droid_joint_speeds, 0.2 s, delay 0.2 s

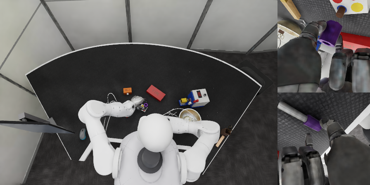R joints 71 -40 -15 110 -133 11 4, 250 19 32, -4 9 -99, -42 -90 -7, 34, tips -53 -75 197, -50 -117 197, -28 -79 95, -8 -80 88, 11 -86 81. L joints 103 -30 -51 95 -61 -35 -12, 434 19 71, -6 -49 -87, 99 -13 0, 29, tips -49 80 190, -49 121 192, -26 85 90, -5 87 85, 13 92 75. Camera 33 53 1293, 40 2 -92, 6 -100 0

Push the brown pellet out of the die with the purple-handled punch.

[0.18, -0.05, -0.04, 0.14, 0.14, 0.05, -0.02, 0.62, 0.000, 0.000, 0.000, 0.000, 0.000, 0.000, 0.000, 0.000, 0.000, 0.000, 0.000, 0.000, 0.000, 0.000, 0.000, 0.00, 0.00, 0.00, 0.00, 0.00, 0.00, 0.00, 0.83, 0.000, 0.000, 0.000, 0.000, 0.000, 0.000, 0.000, 0.000, 0.000, 0.000, 0.000, 0.000, 0.000, 0.000, 0.000]
